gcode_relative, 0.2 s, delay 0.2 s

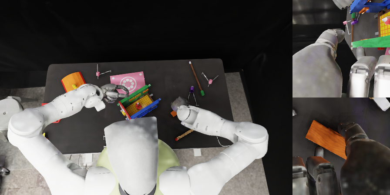R 394 -254 22, 12 -34 -93, -92 -40 2, 45, tips -45 -65 202, -41 -118 201, -20 -74 103, 1 -77 96, 20 -84 87. L 439 59 186, -28 -90 -32, 64 7 -76, 34, tips -47 71 200, -44 114 200, -20 74 102, 0 76 96, 18 82 86. Camera 58 -20 1217, 33 -2 -94, -3 -100 1

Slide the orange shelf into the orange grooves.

T1 G91 G1 X0.0 Y-0.4 Z-1.3 A-0.1 B0.4 C0.0 S37.9
T1 M100 (thumb) 0.5 -1.1 -0.3
T2 G91 G1 X0.0 Y0.0 Z0.0 A0.0 B0.0 C0.0 S35.9
